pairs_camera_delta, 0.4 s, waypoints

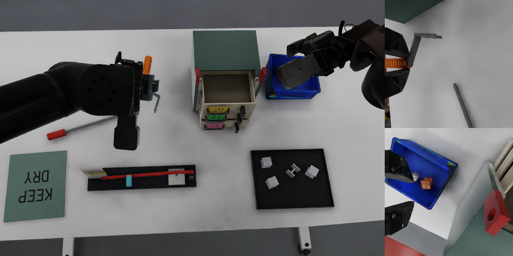R 258 -166 887, -15 -5 99, -47 -87 -12, 32. L -122 -112 883, 0 -16 99, -99 -10 -1, 18. Camera 858, 4 -38 -92

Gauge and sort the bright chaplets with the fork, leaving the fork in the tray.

R: position x=+0 y=+0 z=+0 rotation rx=+0.0 ry=-0.1 rz=+0.0 grip=+1 | L: position x=+55 y=+90 z=-81 rotation rx=+16.8 ry=-0.1 rz=+21.0 grip=-18
